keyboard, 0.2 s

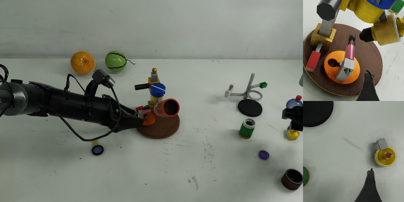R 374 453 411, 13 86 49, 97 0 -26, 48. L -38 450 433, 87 46 20, 38 -35 -86, 52. Camera 527, 1 67 74, 100 -1 0

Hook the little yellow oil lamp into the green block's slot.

R> d1 f7 w5 x1 L> x1
